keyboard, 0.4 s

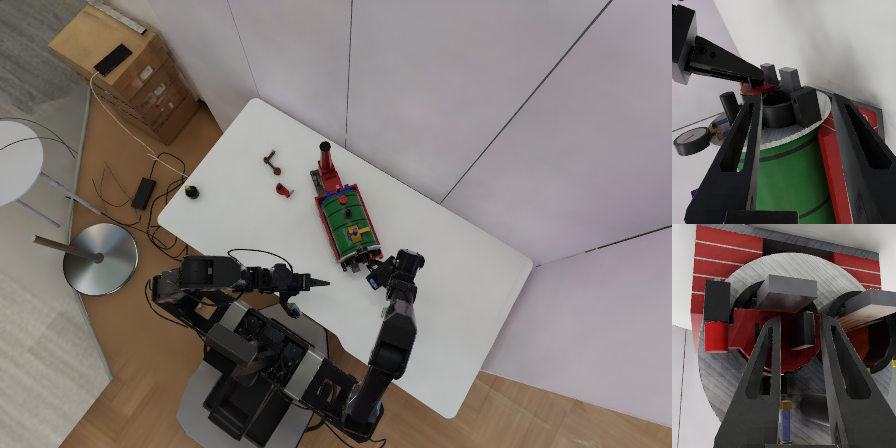R 113 1229 198, -39 79 47, -77 0 -64, 22. L -42 1205 137, 88 47 1, -47 88 8, 39. Camera 1323, 0 97 26, 100 0 0

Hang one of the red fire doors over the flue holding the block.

R> d15 r11 s22 i1 q1 l2 L> a4 f3 w30 k7 q7 j1
